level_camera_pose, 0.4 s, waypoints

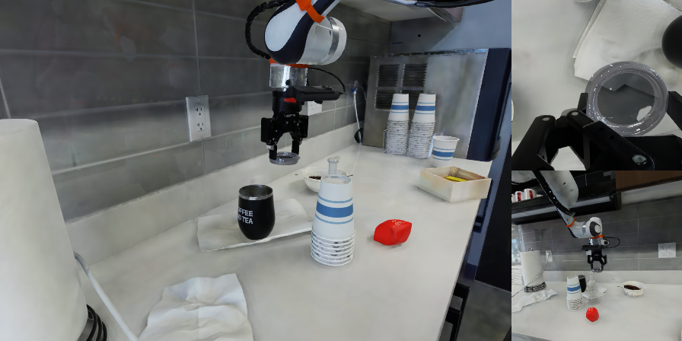R 69 204 743, -4 100 -2, -78 -4 -63, 77. Camera 373, -1 31 95, 100 2 0
R517551436496600498422496437077

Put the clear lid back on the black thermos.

R500549410500600500421500439037
